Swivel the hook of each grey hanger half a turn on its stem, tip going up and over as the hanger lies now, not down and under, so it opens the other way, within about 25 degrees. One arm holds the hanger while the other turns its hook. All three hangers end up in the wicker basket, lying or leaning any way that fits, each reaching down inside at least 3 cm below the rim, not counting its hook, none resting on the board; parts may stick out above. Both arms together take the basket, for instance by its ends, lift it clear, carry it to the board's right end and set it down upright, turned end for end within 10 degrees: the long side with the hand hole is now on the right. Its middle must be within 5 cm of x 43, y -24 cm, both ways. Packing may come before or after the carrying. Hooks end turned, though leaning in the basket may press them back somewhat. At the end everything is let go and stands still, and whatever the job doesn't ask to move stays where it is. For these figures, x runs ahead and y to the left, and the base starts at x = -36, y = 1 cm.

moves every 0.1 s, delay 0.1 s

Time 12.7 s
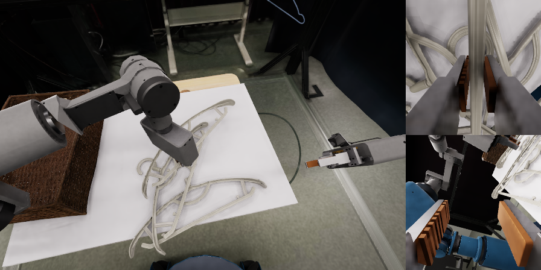C558 R560602298402500479493595530037 L482628310514598488576482438010 E500559

L483473496503522503491
L476483495504531505491
L476487495505535505491
L477488495506536505491
L480488496506536506491
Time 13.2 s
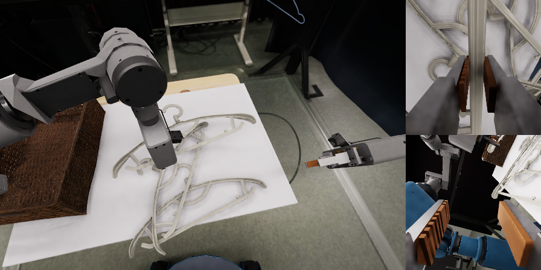C558 R560602298402500479493595530037 L472617307501600491535491407010 E500559

L483487498505536506491
R499500500 L487487497505536505491
R498500500 L489487497505536505491
R486501497 L493486496506537506491
R475501495 L496486495506537506491
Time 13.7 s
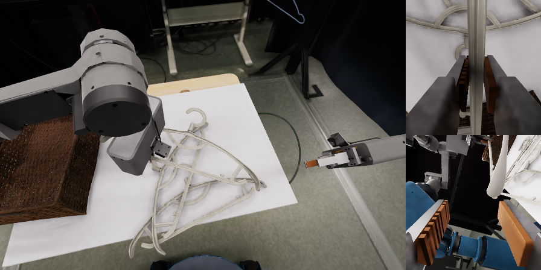C558 R559602298402500479493595530037 L465610305489599505466501406010 E500559

R463501492 L500486493505536505491
R454502490 L502486491505536505491
R451502489499499500500 L505486488506536505491
R450502489 L506486486506536505491
R459501491 L506488488504530504491
